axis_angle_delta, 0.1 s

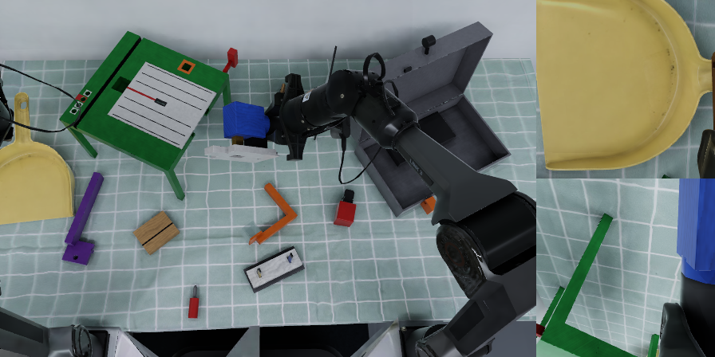R 377 -31 160, 23 49 -84, -96 -1 -27, 38. L 356 441 164, 13 26 -96, 99 5 15, 2. Camera 0 2 847, 37 -3 -93, -1 -100 3

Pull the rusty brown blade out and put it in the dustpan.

right position: 0.0 0.0 0.0; gripper: 0.0
left position: -1.8 0.7 -7.6; rotation: -0.21 0.89 0.39 9.1; gripper: 0.0
